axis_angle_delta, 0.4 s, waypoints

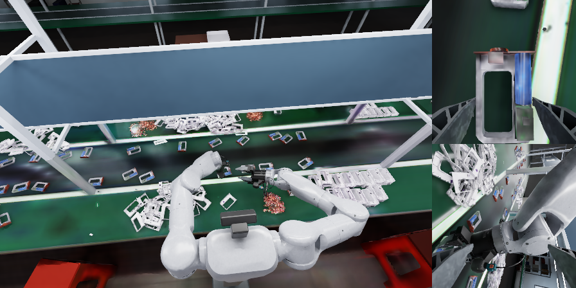R 418 -81 259, 37 90 -24, 9 22 97, 82. L 562 -1 41, 21 -27 -94, -97 -20 -17, 63. Camera -124 74 1224, 62 -4 -78, -9 -100 -2

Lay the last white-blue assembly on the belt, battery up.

right position: 0.0 0.1 0.0; rotation: 0.27 -0.01 0.96 0.4; gripper: 8.3
left position: 2.3 -4.6 0.6; rotation: 0.23 -0.67 -0.70 15.0; gripper: 4.9
